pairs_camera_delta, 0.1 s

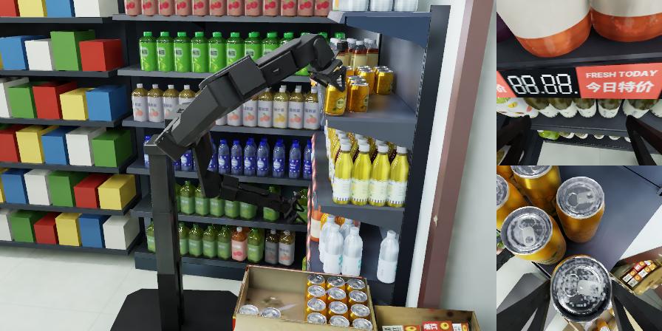R 276 -250 1364, 51 63 58, 53 30 -79, 61. L 271 252 2133, 86 46 23, -4 50 -86, 99. Base. Camera 324, 0 -94 -34

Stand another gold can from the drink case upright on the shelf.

R: position x=+3 y=-1 z=+1 rotation rx=+0.1 ry=+0.2 rz=-0.2 grip=-41 | L: position x=+0 y=+0 z=+0 rotation rx=+0.0 ry=+0.0 rz=-0.1
